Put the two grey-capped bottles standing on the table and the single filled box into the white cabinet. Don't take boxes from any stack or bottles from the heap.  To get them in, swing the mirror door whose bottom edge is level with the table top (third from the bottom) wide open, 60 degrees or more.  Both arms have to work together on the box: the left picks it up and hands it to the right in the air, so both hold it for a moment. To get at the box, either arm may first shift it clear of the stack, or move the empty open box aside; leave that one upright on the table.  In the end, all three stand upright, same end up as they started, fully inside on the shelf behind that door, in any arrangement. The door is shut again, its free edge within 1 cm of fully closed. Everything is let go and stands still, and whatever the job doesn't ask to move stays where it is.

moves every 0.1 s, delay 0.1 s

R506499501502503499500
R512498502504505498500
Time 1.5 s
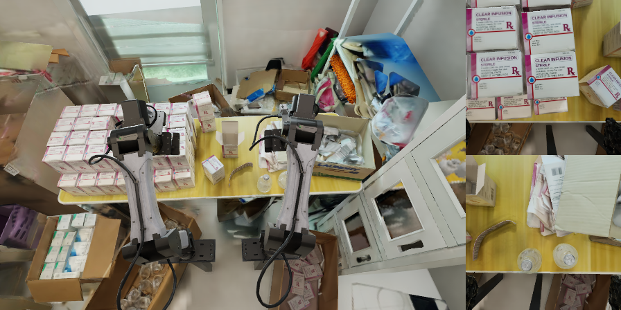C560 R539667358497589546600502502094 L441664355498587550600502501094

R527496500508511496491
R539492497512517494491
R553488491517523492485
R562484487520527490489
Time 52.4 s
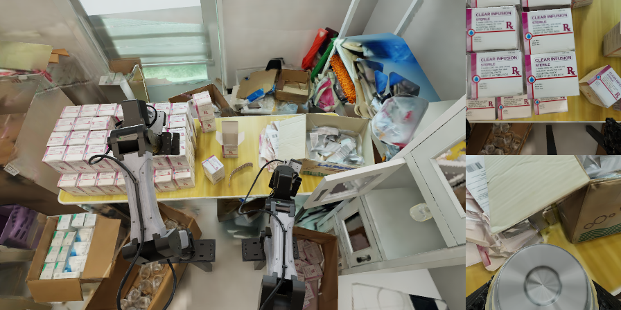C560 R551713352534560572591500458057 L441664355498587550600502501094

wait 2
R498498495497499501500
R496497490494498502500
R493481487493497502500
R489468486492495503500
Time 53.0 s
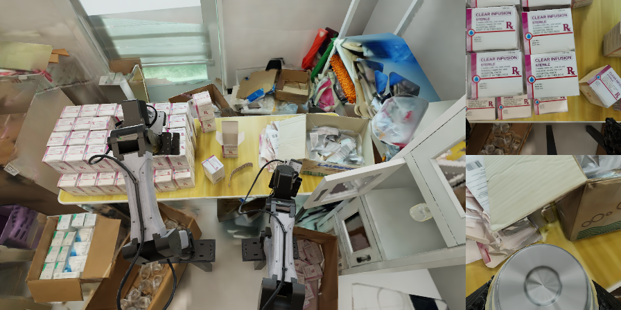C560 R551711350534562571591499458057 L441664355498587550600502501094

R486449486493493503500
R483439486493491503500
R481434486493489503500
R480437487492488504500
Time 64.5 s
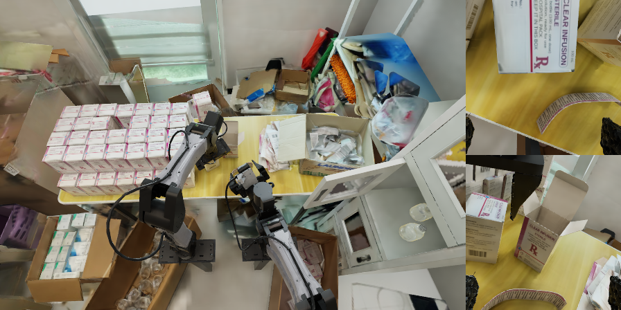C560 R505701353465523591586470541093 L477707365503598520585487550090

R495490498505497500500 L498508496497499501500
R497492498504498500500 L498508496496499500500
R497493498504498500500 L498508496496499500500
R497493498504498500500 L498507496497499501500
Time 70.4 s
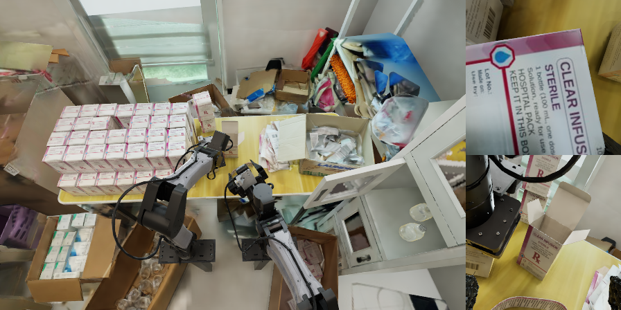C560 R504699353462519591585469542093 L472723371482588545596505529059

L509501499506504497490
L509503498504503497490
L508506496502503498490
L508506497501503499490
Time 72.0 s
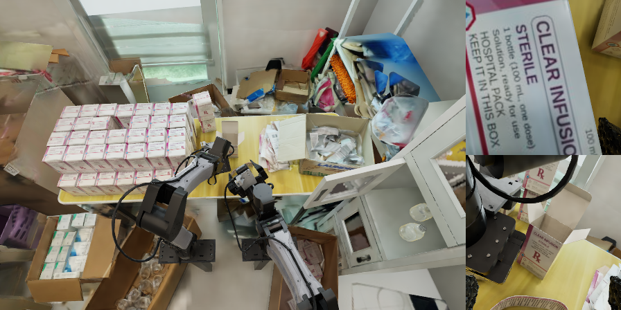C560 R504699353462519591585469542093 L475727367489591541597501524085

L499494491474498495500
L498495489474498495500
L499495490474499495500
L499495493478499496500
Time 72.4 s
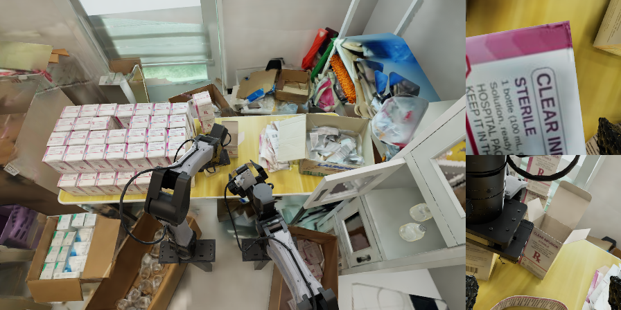C560 R504699353462519591585469542093 L475725370493597522596501527085

L499494495481499496500
L499495496486499497500
L499495499491499498500
L499496497493500499500
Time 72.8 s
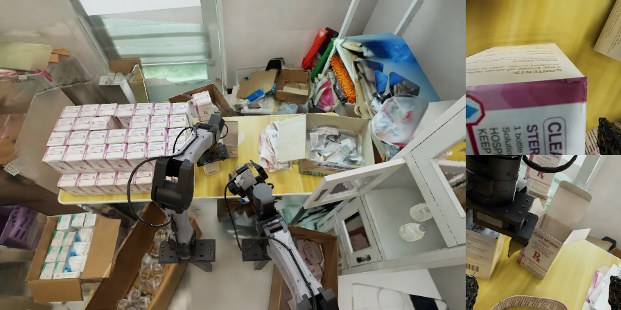C560 R504699353462519591585469542093 L475725372496599509596501530085

L500496495495501499500
L499497494495501499500
L499497494495500499500
L499497494496500499500
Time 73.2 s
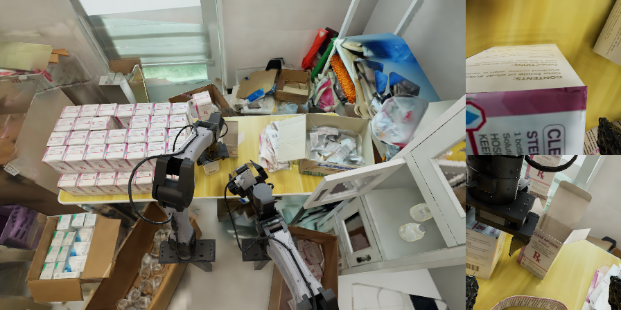C560 R504699353462519591585469542093 L475724373497600508596501529085

L499497494496500499500
L499497494496500499500
L499497494496500499500
L499497494496500499500
L499497494496500499500
L500497495496500500500
L500497496497500500500
L500499497
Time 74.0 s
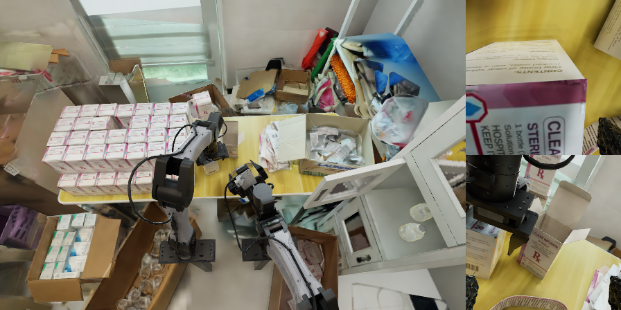C560 R504699353462519591585469542093 L475724372498600506596500529085

L500500497
L500500498
hold
hold
hold
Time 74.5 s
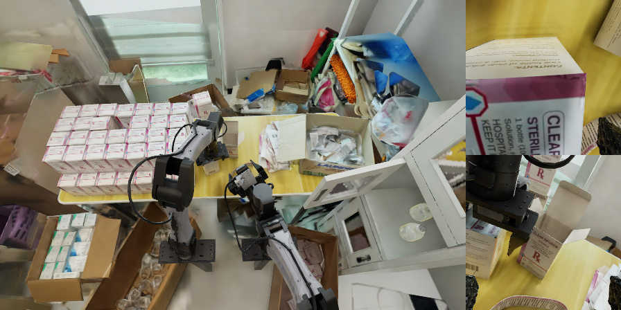C560 R504699353462519591585469542093 L475723372498600505596500529085

hold
hold
hold
hold
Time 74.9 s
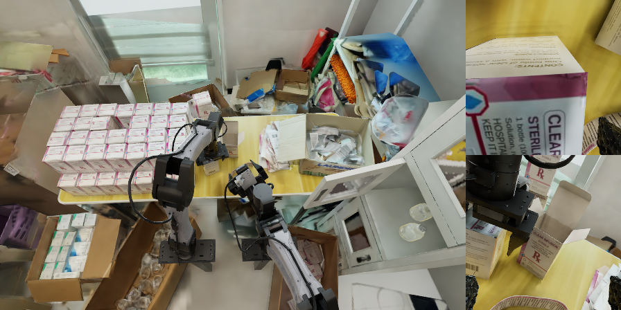C560 R504699353462519591585469542094 L475723371498600504596501529085

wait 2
L497501503499499500500
L494502505498498500500
L491502509498497500495
L489502509499497499495
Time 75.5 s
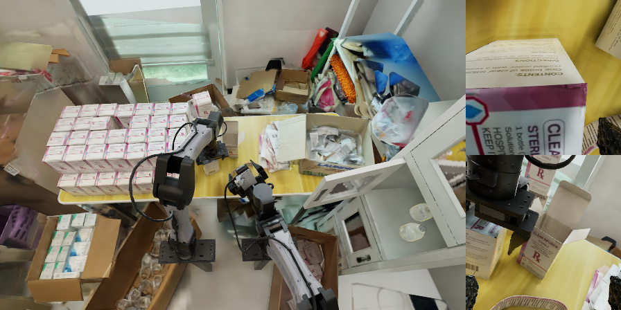C560 R504699353462519591585469542094 L474724372498600503595501530084

L492501506499498499494
L496500502
L500500500500500499494
hold
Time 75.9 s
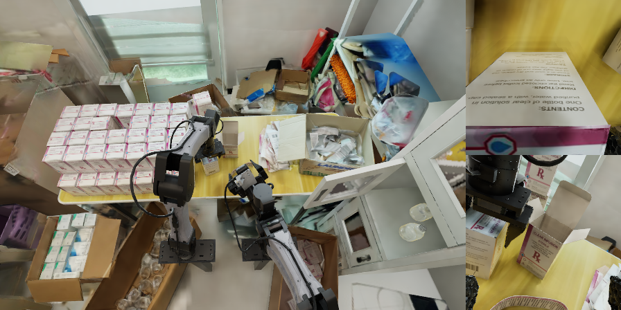C560 R504699353462519591585469542094 L472724375498600503594501533077

L500501499499500500460
L500501499500500500460
L500500499500500499460
L500500499500500500460
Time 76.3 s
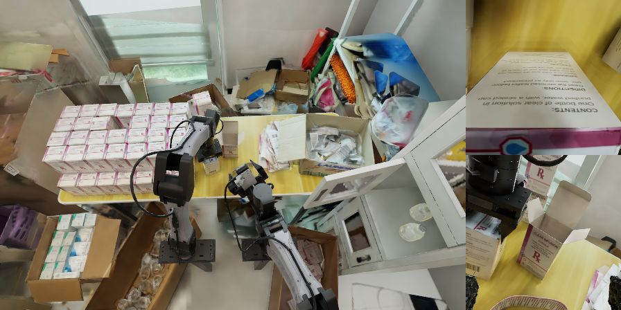C560 R504699353462519591585469542094 L472724374498600503594501533055

L500500500500500500460
L500500499500500500460
L500495498
L500490496
L501481492501500499490
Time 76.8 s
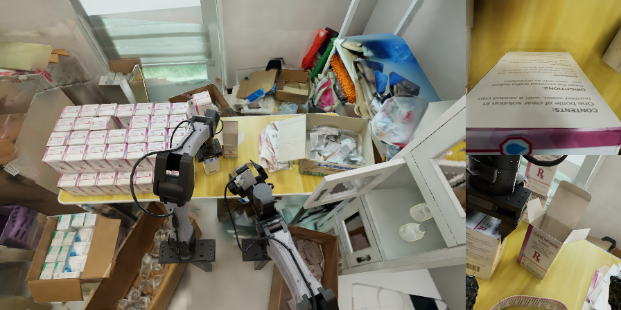C560 R504699353462519591585469542094 L472724374498600502594501533055

L502474490
L507457484504500497490
L511440479506499495490
L526427478507496489490
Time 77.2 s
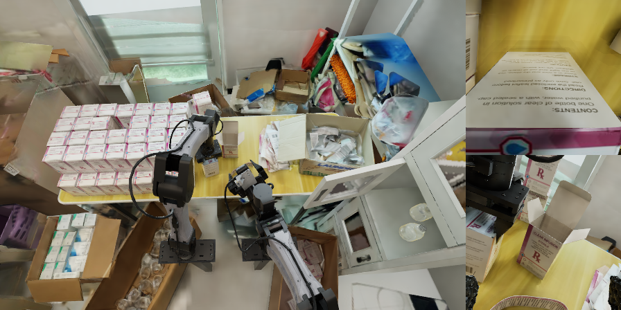C560 R504699353462519591585469542094 L472720371497600499594503533055

L539424478506493482490
L547440484502490477490
L549457488497488475490
L542471492496489478490
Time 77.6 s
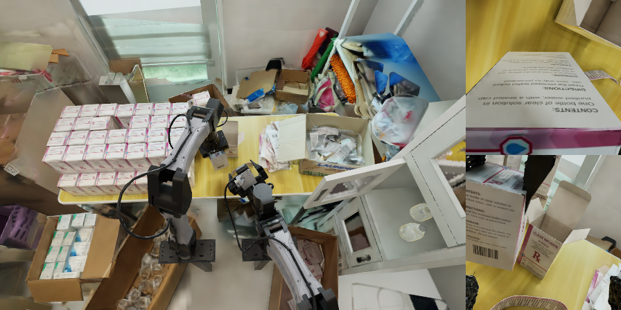C560 R504699353462519591585469542094 L483701368512599507592486536055

L536478496497490481490
L525487498498494487490
L517491500499496491490
L512493502501498494490
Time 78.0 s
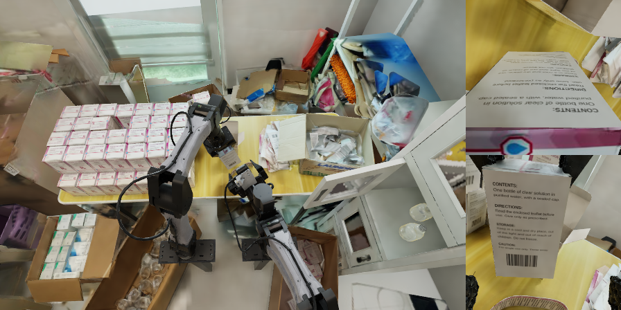C560 R504699353462519591585469542094 L491696367526596506586474544054

L510493502501499495490
L509494502502499496490
L508494502502499496490
L508494501502499496490
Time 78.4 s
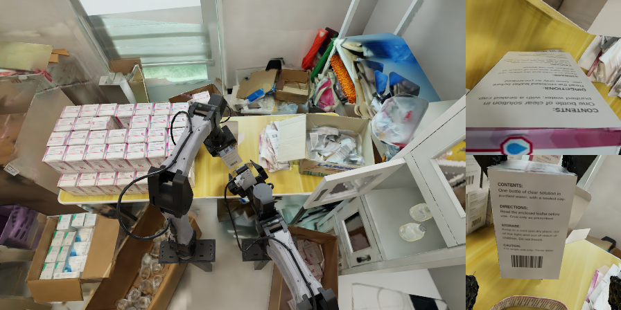C560 R504699353462519591585469542094 L492696368527596505585473545054

L508494501502500496490
L508494501502500497490
L508494501502500497490
L508494501502500497490
L507494502502500497490
L506494502502500497490
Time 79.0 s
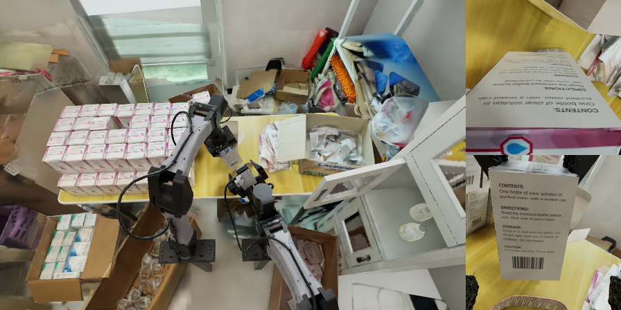C560 R504699353462519591585469542094 L492696367527596505585473546054

L506495502502500497490
L505496501501500497490
L505496502501500497490
L505496501501500497490
L505496502502499497490
L505496501502500497490
L505496501502500497490
L505496501502500497490
L505496501502500497490
L505496501502500497490
L505496501502500497490
L505496501502500497490
L504496501
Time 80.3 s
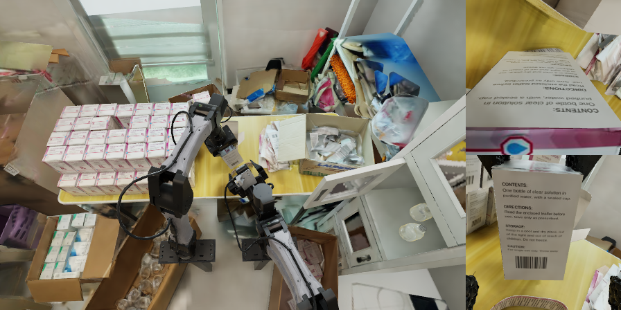C560 R504699353462519591585469542094 L493695368528596505585473546054

L503497500
L502497501
L501497501
L501497501
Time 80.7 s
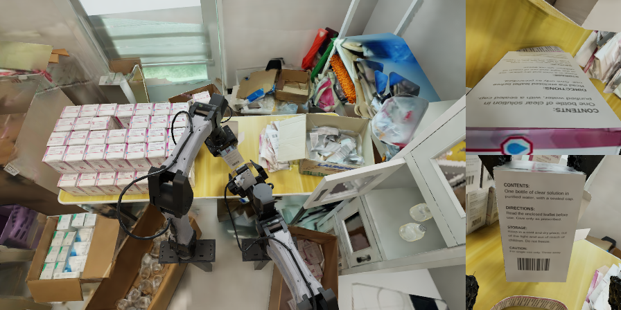C560 R504699353462519591585469542094 L493695367529596505584472546054

R498496505 L501497501
R496493508500500502500 L501497501
R492489517500500503500 L501497501
R488482524500500504500 L501497501
R486474529504500505500 L501497501
R486469530508500505500 L500498501
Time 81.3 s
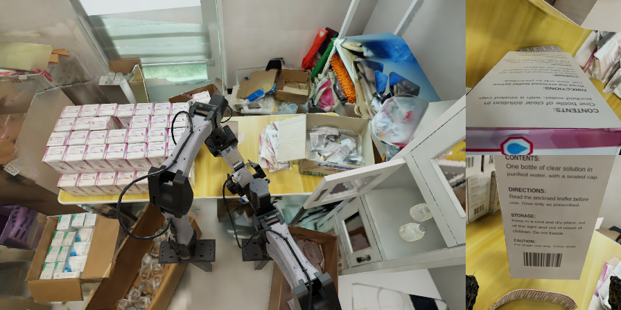C560 R502704356462528588584470546094 L493695367529595505584472546055

R487472529508500505496 L500498501
R487476529508501505500
R489479525506501505500
R491484520504501504500
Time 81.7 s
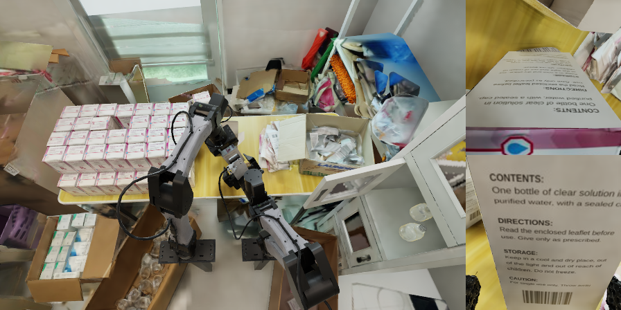C560 R498705363462530587583471547091 L493695368530595506584471545055

R495482514505501504494
R496481511505501504494
R497481509505501504500
R497482508505501504500
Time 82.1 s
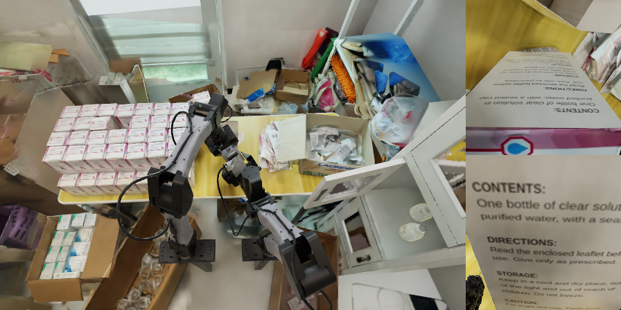C560 R497705365462530587584471547085 L493694368530595507584470545055

R497482508505501504500
R497483508505500504500
R497483508504500504494
R497484508504500504494
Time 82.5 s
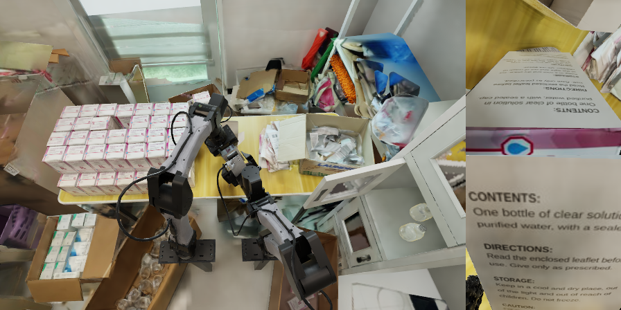C560 R497705365462530588584471546084 L493694368530595506584470545055

R497484507504500504488
R497485507504500504488
R497485507504500504488
R497484507504500504488
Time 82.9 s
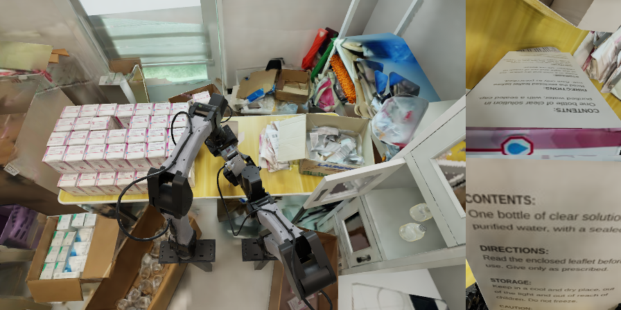C560 R497705366463530588584471545069 L493695368530595506584471545055

R496485507504499504488
R494485506503498504488
R494485506503498504488
R493485506503498504488
